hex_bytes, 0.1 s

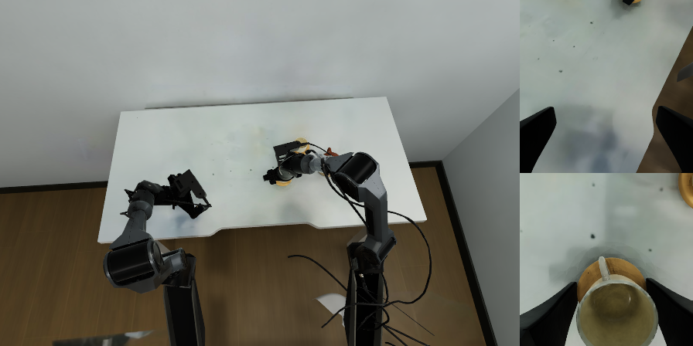R 80 1045 522, -7 96 28, 96 -1 27, 72. L -214 936 395, 46 82 34, 57 2 -82, 100. Camera 1072, -1 89 46, 100 1 0

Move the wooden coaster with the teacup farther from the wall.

85B72B8128567F86D1632800800800800800800000
